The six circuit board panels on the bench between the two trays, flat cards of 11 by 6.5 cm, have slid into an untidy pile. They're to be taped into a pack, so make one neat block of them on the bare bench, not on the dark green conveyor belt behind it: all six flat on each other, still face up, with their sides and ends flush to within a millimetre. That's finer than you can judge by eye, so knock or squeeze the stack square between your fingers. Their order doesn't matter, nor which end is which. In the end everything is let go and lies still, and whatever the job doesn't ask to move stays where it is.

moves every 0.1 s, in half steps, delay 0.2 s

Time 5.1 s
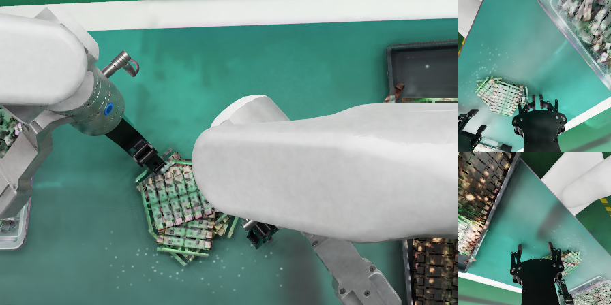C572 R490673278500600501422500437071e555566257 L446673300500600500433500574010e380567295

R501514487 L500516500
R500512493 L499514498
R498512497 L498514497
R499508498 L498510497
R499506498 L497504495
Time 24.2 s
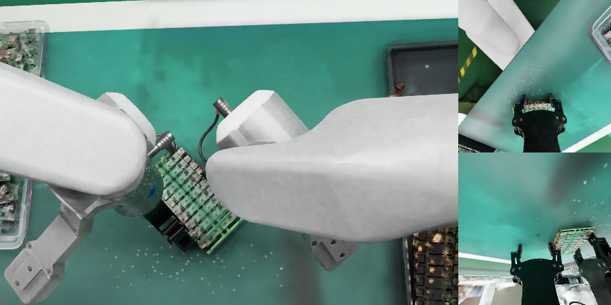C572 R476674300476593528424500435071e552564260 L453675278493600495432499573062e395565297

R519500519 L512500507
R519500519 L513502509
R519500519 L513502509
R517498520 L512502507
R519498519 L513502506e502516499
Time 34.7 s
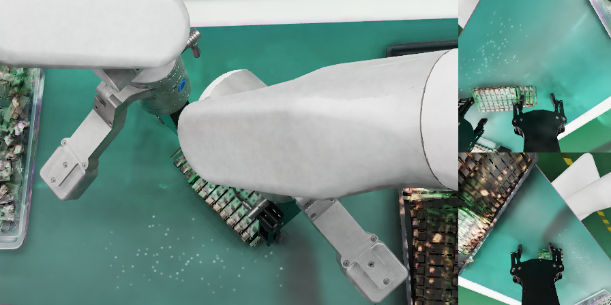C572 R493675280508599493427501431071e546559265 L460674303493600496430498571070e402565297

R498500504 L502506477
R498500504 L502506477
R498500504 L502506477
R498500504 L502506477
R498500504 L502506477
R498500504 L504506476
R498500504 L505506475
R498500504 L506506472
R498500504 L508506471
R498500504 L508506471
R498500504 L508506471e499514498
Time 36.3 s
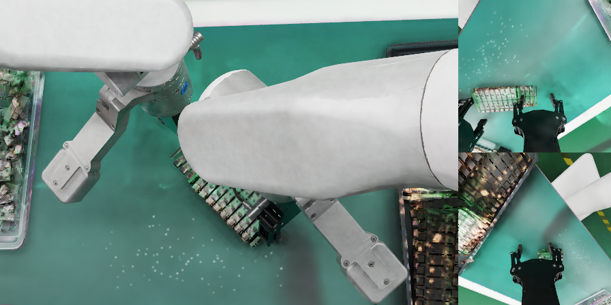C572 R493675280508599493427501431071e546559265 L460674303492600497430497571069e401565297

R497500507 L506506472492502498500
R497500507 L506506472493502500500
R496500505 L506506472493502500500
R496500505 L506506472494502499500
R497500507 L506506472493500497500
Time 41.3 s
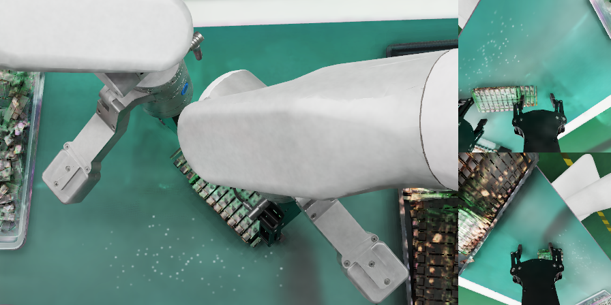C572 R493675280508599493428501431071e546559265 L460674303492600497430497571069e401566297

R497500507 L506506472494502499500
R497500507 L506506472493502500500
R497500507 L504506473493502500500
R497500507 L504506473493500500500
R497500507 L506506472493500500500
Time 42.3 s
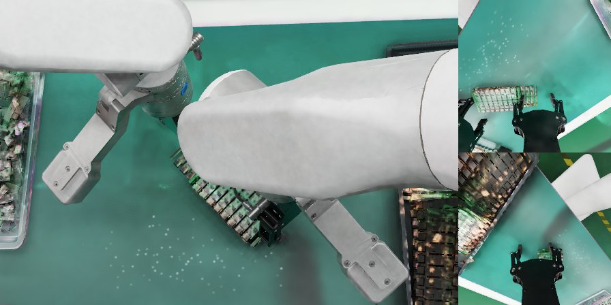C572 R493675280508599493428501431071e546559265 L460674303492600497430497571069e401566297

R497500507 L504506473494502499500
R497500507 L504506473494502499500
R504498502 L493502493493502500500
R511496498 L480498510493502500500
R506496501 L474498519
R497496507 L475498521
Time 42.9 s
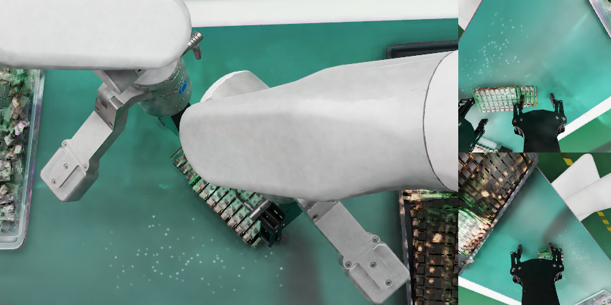C572 R494675279508599493427501431071e546559265 L459674303493600495430499572069e401566297

R488496515 L481498515
R484496520 L481500515
R482496521 L480500517
R481496522 L479500516
R481498522 L481500515
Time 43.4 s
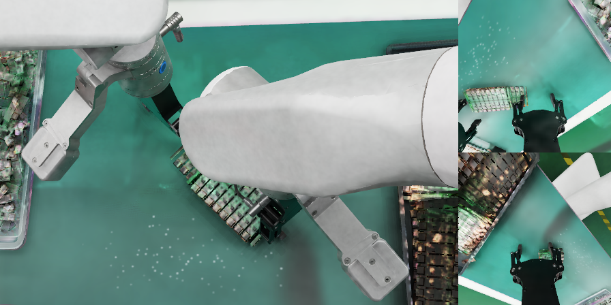C572 R493675281508599493427501432071e546559265 L455674308493600494430499572070e397565297

R481498522 L483502514
R481498522 L484502512
R479496523 L487504509
R480496520 L489506502e503490501
R481498519 L493508497e507488500
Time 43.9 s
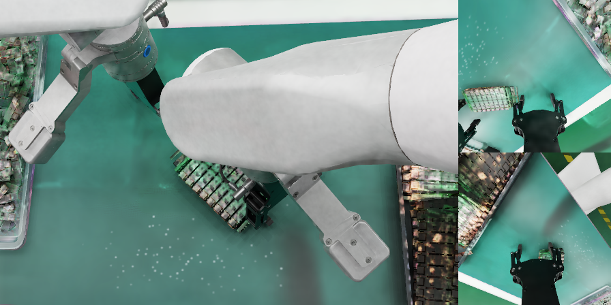C572 R489675285508599493427501432071e542560268 L451674312493600494430499572070e395565297

R488498515 L494504499
R492498510 L498504497
R498498504e495488503 L500502496
R500500500e497488502 L498502494
L498502494
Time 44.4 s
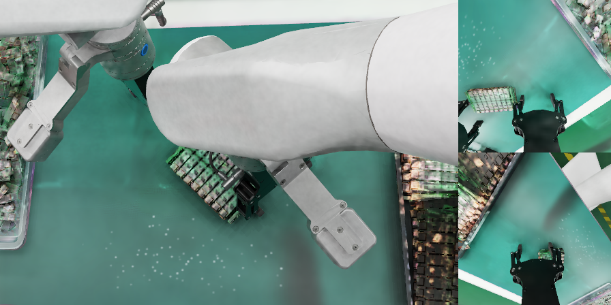C572 R487675287508599493427501432071e539560269 L450675312493600494430499572070e396564297

R500498500 L498502494
R498500501 L504502491e510488501
L507502488e513488501
L509500492
L508500490
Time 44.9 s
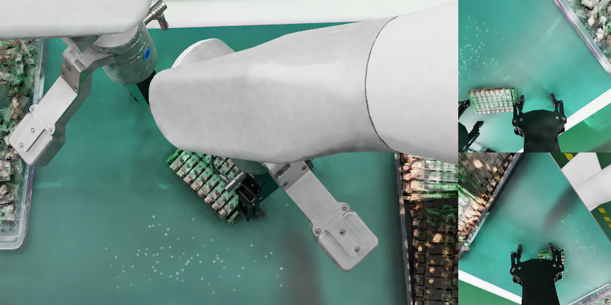C572 R487676287508599493427501432071e539559269 L451675311493600493430500572070e397563297

L507500488
L507500488
L509500487
L507500486
L509500485
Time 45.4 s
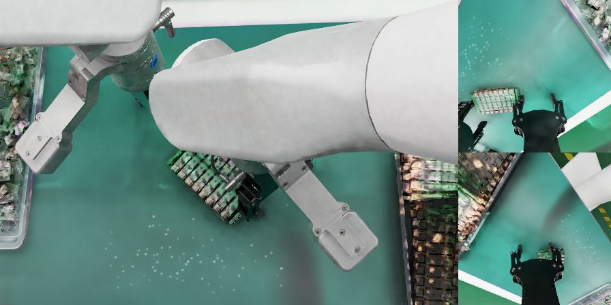C572 R487676287508599493427501432071e539559269 L453675309492600494430499572070e398562297

L511500481
L510500482
L510502482
L510502482
L508502483
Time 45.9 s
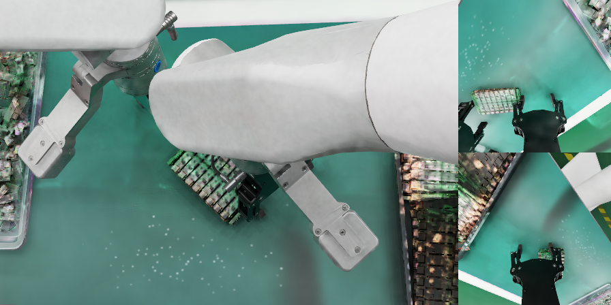C572 R488675287508599493427501431071e539559269 L453675309492600496430497571069e399562297

L508502483
L508502483
L508502483
L508502483
R501496494 L496500500
R505494485 L482496516
R522492490503502505500 L466496514
R537492502508502509500 L460494500
R542494521518504517500 L459496476
R538494533527504523500 L457498466
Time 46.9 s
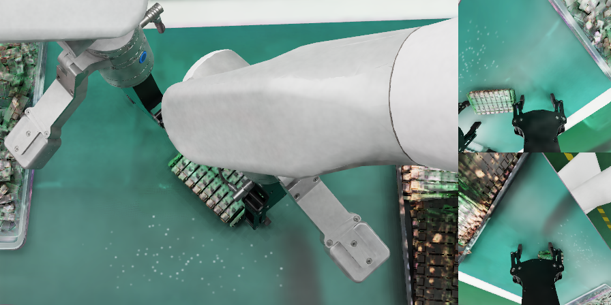C572 R490675285505600495427500431071e544558266 L449674310493600494430499572070e395561297

R525494543529506527500e580516425 L473498451500500500496
R509494551530506528500e566524432 L489498445
R485498547524506527500 L528498432499502498489
R472500542521506522500 L555498427498504501491
R456500547516504514500 L577500420498506501488
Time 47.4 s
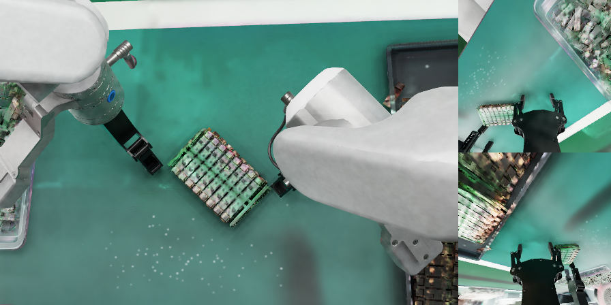C572 R495674296484597519426501433071e559561253 L443674299493600494430499571066e389559297

R449502547507502507500 L582504424499504498492e561532499
R454500536 L558504446499502498495e538534497
R471502521 L535504466
R488502510 L516504488
R494500506 L508502495
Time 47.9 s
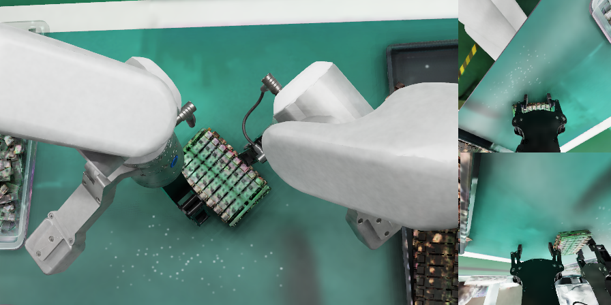C572 R486675305476593528424500435071e557565255 L459674284493600494432499573052e400564297

R492500498
R487500491 Le490516499
R482500487 Le487520499
R480500484 L500502496
R480500484
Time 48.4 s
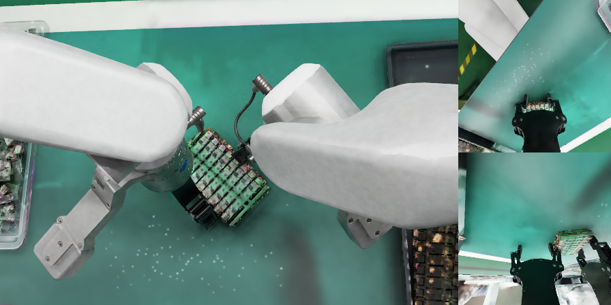C572 R484675305476593529424501435071e556566256 L460674283493600494432499573052e401566297

R479500482
R479500482 L498502501500500500510
R479500482 L500502500500500500510
R480500484 L501502502500500500516
R484500486 L504500502502500499511e492516498
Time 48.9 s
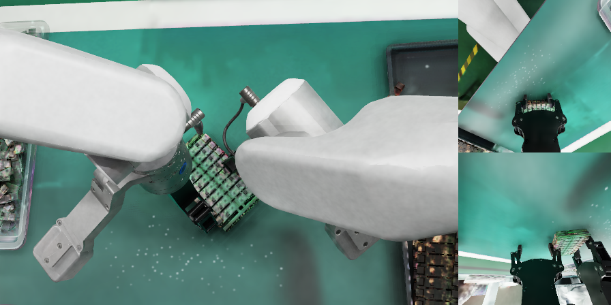C572 R481675303477593530424502435071e556567257 L460675282492599493432500573057e400567297

R485500488 L503500505502500499507e492516498
R487500487 L505500504
R487500487 L505500504
R487500487 L505498504
R487500487 L505498504
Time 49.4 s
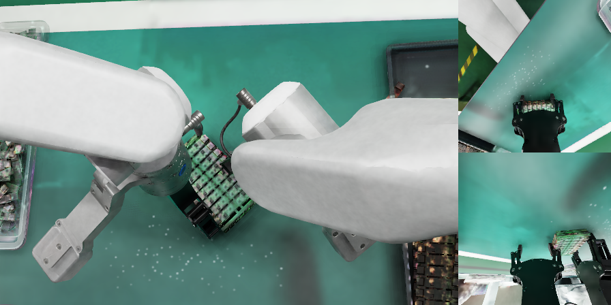C572 R481675302477593530424502436071e556566257 L460675282492599493432500573070e399569296

R487500487 L505498504
R487500487 L505498504
R487500487 L505498504
R502498503 L499498498
R519496519 L490496492
R537494514496498498500 L469494503
R550494504494500490500 L448494515500498500500
R548494479484500482500 L432498541
R547494465476498477500 L427500564498498501500
R541494460472496475500 L430500576
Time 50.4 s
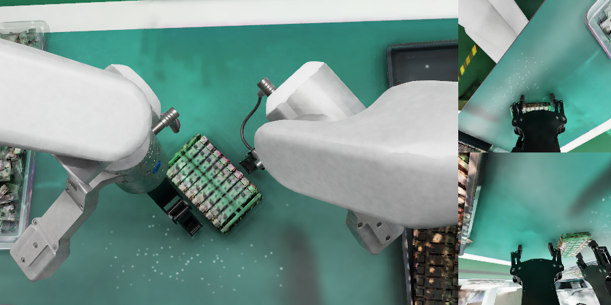C572 R488675301480595523425500434071e556564256 L453674284493600494432500573070e392567296

R536496460473496472500 L438500578501496502500
R505496463478496476500 L474500564
R480496465480496480500 L508502550
R458498468487496487500 L535502540
R447500472496498493500 L545504533
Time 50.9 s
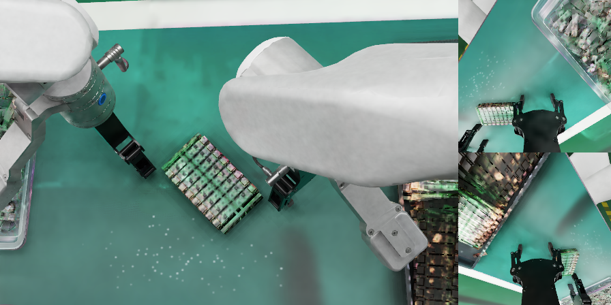C572 R495675288502600497426500433071e551560262 L441674301493600494430500572070e383565296

R458502479 L536504520
R471502485 L523506509
R486502497 L510506501
R493502500 L504504495
R498500504e492490505 L504504491
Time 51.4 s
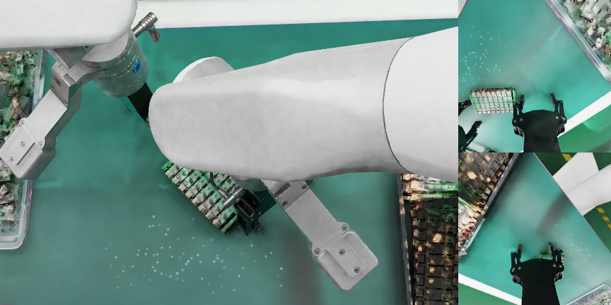C572 R487675283507599493427500432071e542561268 L449674308493600494430499572070e391566297

R498500504e492488505 L507504486
R499500506 L509502485e515490502
R499500506 L509502485e515488502
R499500506 L505500492
R499500506 L505502490
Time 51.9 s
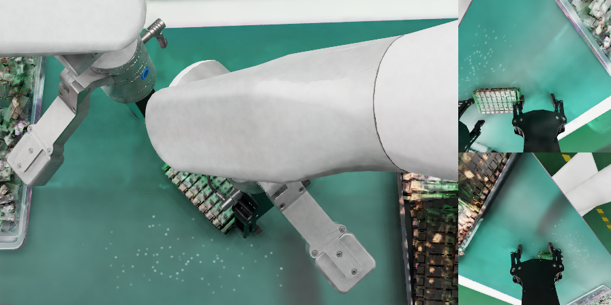C572 R486675282507599493427500432071e541560268 L451675306493600494430500571070e393566297

R499500506 L504502491
R499500506 L504500488
R499500506 L504502488
R499500506 L504502488
R499500506 L506502487
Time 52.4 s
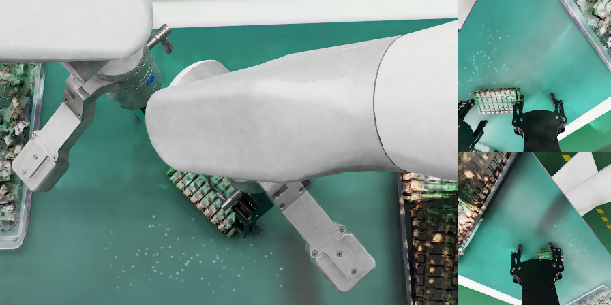C572 R486675282507599493427500432071e541560268 L452675305493600494430499572070e394565297

R499500506 L508500483
R499500506 L510500479
R499500506 L511502476
R497500507 L511502476
R497500507 L510502479
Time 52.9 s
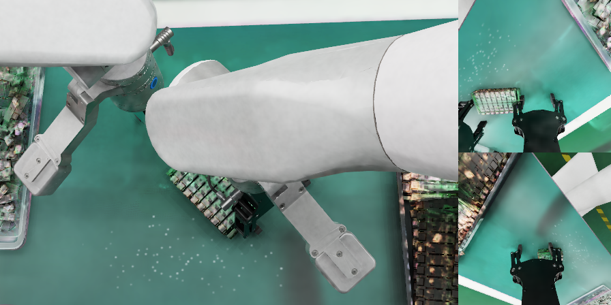C572 R486675282507599492427500432071e541560268 L452675304492600496430497571069e395565297

R497500507 L510502479
R497500507 L510502479
R497500507 L510502479
R497500507 L510502479
R497500507 L510502479
R497500507 L510502479
R497500507 L504502488
R497500507 L498502497494500499500
R499498503 L492500503
R501498502 L488500510
R508488495 L483490518
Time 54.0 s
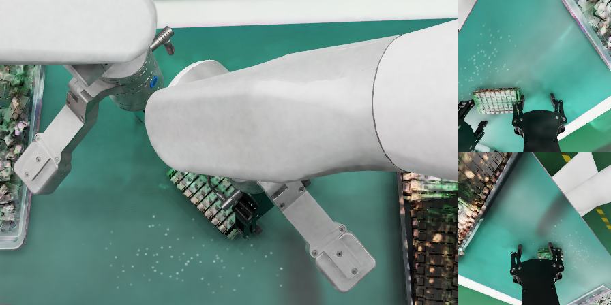C572 R486675282507599492427500432071e541560268 L452675304492600494430499572069e395565297

R515480486 L481482519
R516452488 L481456519
R514432489 L484434515
R511418498 L487420518
R510414501 L490418514
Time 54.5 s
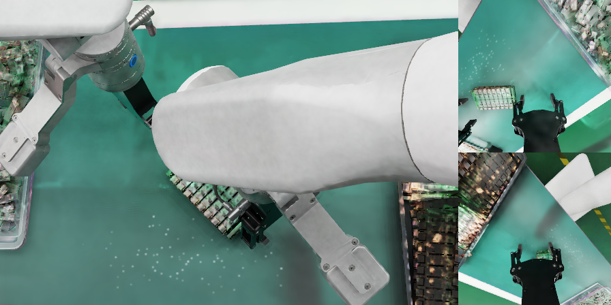C572 R489670278507599492427500432071e545556266 L448669308492599493430500571070e391561297

R506428506 L494434509e491440494
R504446507 L495452508e497450495
R502470506 L493476504
R500488507 L497492499
R498496504 L497502495
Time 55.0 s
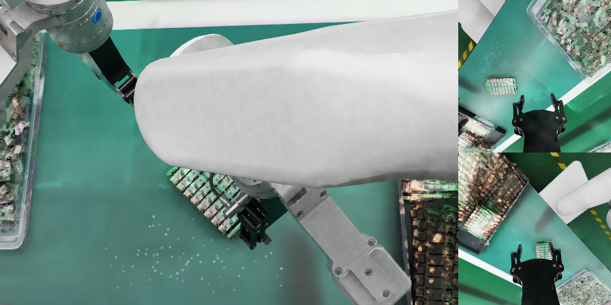C572 R491654277507599492427500432071e549544262 L447653311493600494430499571070e388549296

R498496504 L496502498
R498496504 L496502498
R498496504
hold
hold
hold
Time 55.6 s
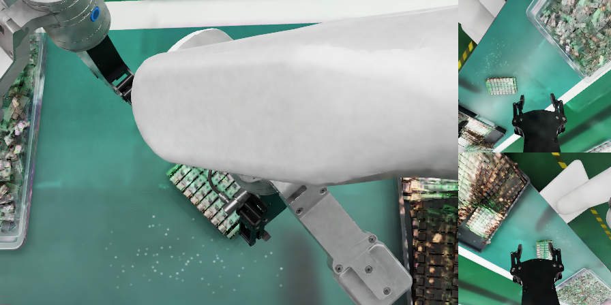C572 R491653277507600493427500432071e549544261 L446652311493600494430499571070e388548296

hold
hold
hold
hold
hold
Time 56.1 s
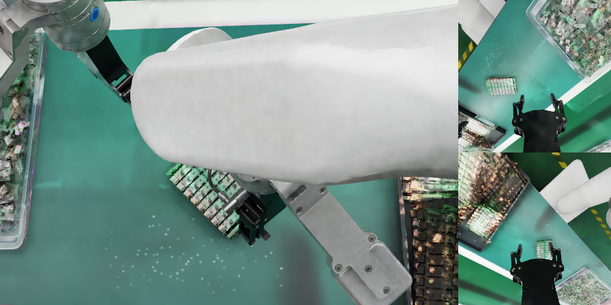C572 R491653278507600493427500432071e549543261 L446652311493600494430499571070e388548296

hold
hold
hold
hold
hold
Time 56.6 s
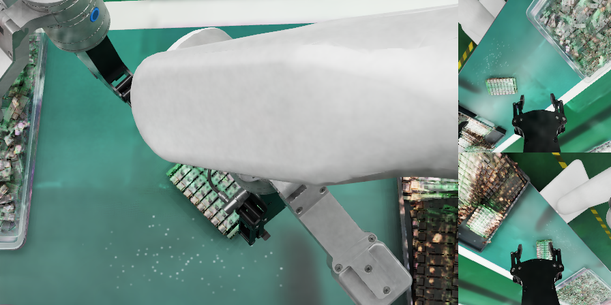C572 R491653278507600493427500432071e549543261 L446653310493600494430499571070e388548296

done
